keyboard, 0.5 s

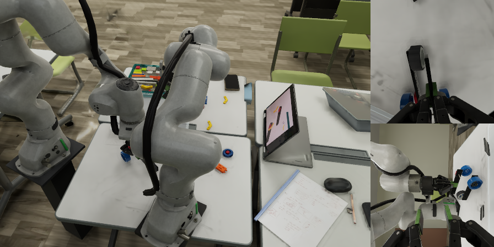R -80 773 1004, -48 0 -88, -15 99 8, 44. L -181 895 759, 0 100 0, -76 0 -65, 6. Camera 962, 0 69 72, 100 0 0

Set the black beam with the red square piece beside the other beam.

R> x1 L> f13 x6
